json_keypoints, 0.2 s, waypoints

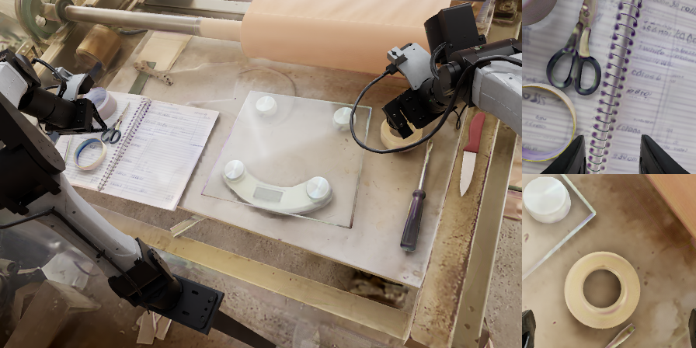R 463 -42 114, 39 37 -85, 78 -62 9, 98. L 268 619 131, 33 6 -94, 27 -96 3, 34. Camera -34 -70 695, 41 38 -83, 36 -90 -23
{"right": {"points": [415.7, -86.1, 215.5, 416.7, -5.6, 108.8, 508.3, -78.9, 119.4]}, "left": {"points": [228.0, 611.8, 244.2, 275.1, 593.2, 132.1, 260.6, 645.3, 130.4]}}

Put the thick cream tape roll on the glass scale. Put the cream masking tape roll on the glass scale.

{"right": {"points": [418.1, -93.9, 195.5, 407.9, -12.5, 89.9, 501.4, -84.6, 91.3]}, "left": {"points": [219.5, 630.0, 224.5, 260.5, 617.1, 109.4, 240.1, 665.9, 108.8]}}
